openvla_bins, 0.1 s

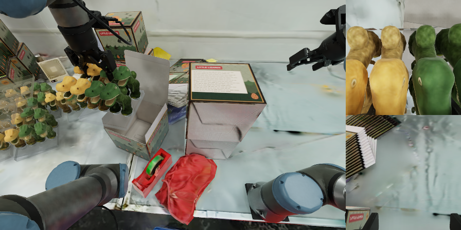R 466 -171 548, 2 17 98, 100 1 -2, 87. L -250 -129 518, 2 61 79, 97 18 -16, 80. Camera 756, -1 -61 -79

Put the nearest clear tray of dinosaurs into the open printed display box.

128 128 128 128 128 128 253 139 136 124 128 133 135 116
